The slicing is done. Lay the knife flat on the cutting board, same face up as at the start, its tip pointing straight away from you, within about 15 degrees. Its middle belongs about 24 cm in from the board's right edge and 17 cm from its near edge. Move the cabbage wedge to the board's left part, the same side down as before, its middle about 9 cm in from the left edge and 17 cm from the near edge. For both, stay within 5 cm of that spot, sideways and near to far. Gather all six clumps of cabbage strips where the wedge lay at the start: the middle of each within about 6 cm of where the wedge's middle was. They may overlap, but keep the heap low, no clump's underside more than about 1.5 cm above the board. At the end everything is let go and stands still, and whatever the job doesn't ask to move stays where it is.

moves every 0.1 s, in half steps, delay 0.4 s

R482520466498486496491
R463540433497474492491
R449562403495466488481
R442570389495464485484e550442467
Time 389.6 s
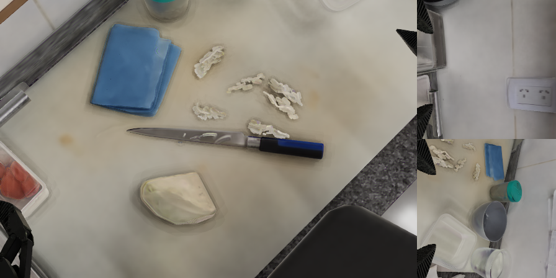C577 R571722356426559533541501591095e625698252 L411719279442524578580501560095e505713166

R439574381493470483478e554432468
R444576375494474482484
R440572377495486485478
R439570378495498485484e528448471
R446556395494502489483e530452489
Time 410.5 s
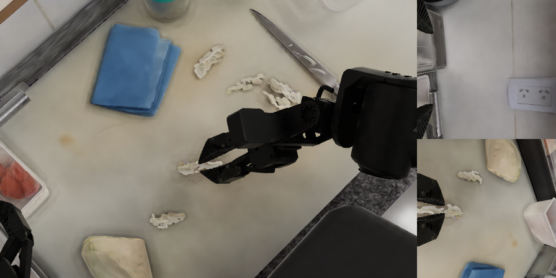C577 R496756297432572484479501598013e620701288 L411719279442524578580501560095e505713166

R496528499500500500514
R500512497498500499512
R498500499500500500510
hold
hold
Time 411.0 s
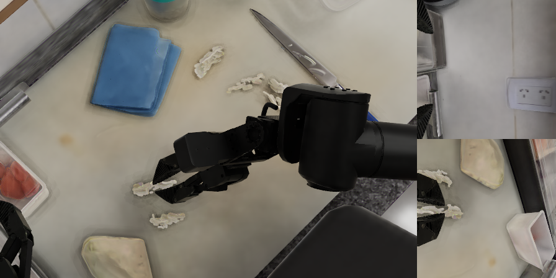C577 R481760291432571481473500596013e605708291 L411719279442524578580501560095e505713166

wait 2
R518472516
R536446529
R563462565500498500505
R582490589500496500505
R596510609503500497508
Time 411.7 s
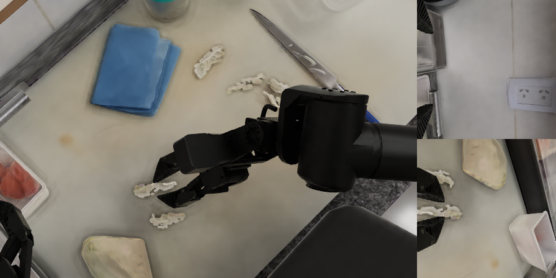C577 R481760291432571480473500596023e606707291 L411719279442524578580501560095e505713166

R597512605501500496505
R595512604501498496507
R596512606501498496505
R594512605501500496507
R593510604501500496505e529470504
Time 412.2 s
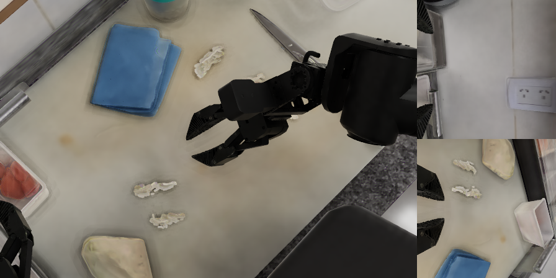C577 R497753308431569478470500595029e619698296 L411719279442524578580501560095e505713166

R577508582500500497505e519480503
R560506568
R534504534
R514502515
hold
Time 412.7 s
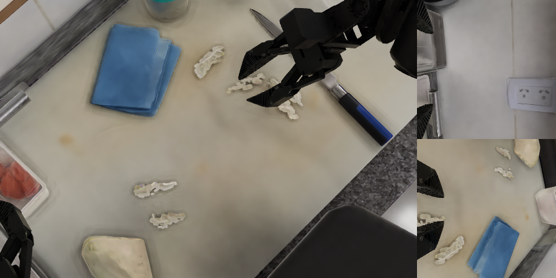C577 R518754333433570477467500594038e629689299 L411719279442524578580501560095e505713166

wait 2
R485516490
R468532483
R468536483
R475534492
R487520500502500501460
